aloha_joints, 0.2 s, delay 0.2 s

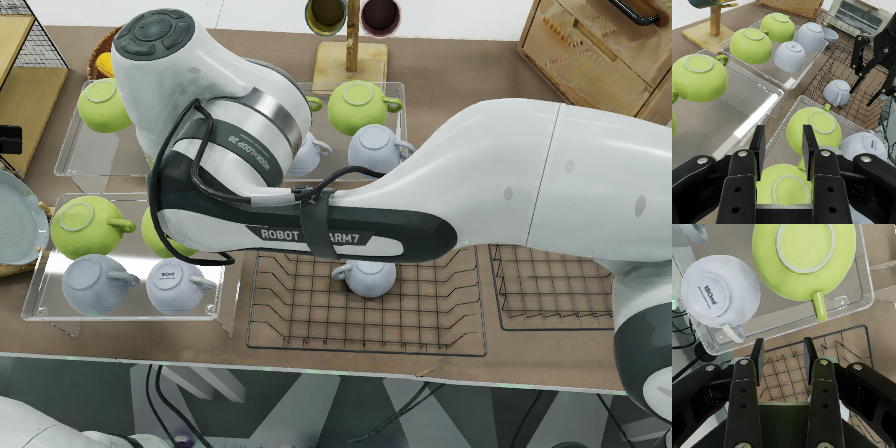R joints 17 27 53 -84 -18 107 -3, 322 223 222, -1 11 -99, 96 -27 -4, 36. L joints -23 -39 55 -130 -31 97 82, 387 480 322, 31 -81 -50, -84 -48 26, 30. Camera -8 4 855, 47 6 -88, 6 -100 -3
[-0.410, -0.673, 0.958, -2.274, -0.538, 1.696, 1.438, 0.34, 0.301, 0.467, 0.921, -1.473, -0.306, 1.865, -0.058, 0.41]

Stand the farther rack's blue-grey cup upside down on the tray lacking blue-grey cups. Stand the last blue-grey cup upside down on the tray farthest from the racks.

[-0.281, -0.909, 0.555, -2.662, -0.690, 2.003, 1.287, 0.41, -0.034, 0.080, 0.917, -1.869, -0.034, 1.946, -0.060, 0.41]
